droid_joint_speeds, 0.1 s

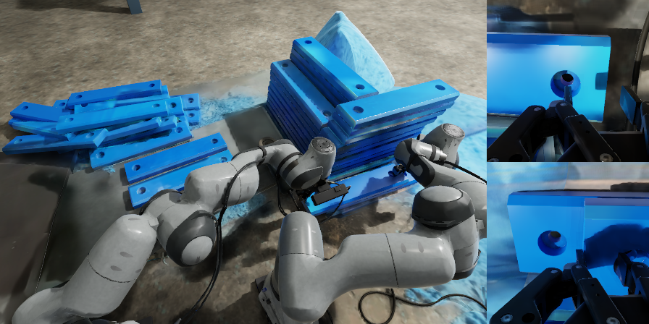R joints 65 -65 -120 -86 -58 126 -43, 277 -958 47, 18 -9 -98, -1 100 -10, 34. L joints -57 60 -24 -58 21 120 -79, 266 -495 76, 0 -12 -99, -3 99 -12, 51. Camera -129 -79 944, 59 -19 -78, -30 -95 0

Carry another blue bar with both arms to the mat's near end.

[-0.02, 0.01, 0.01, -0.02, 0.02, -0.02, 0.01, 1.00, -0.05, 0.25, 0.06, 0.15, 0.00, 0.09, 0.03, 0.41]
